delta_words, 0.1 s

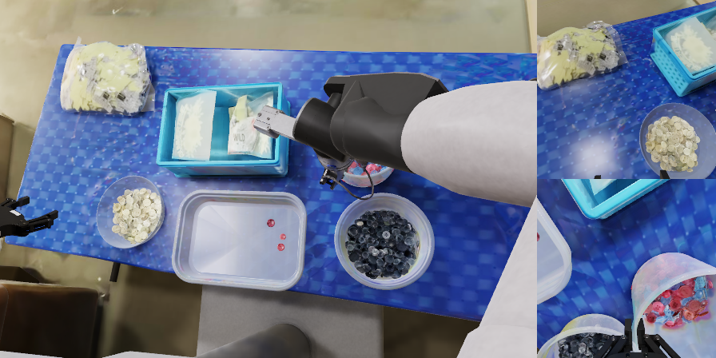R -30 761 209, 3 100 4, 55 -5 83, 5. L -619 693 151, 24 82 52, 90 1 -43, 70. Camera 869, -21 94 25, 98 22 0

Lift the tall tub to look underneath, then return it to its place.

R left 2 down 3 away 1 tipaway 0 open 27
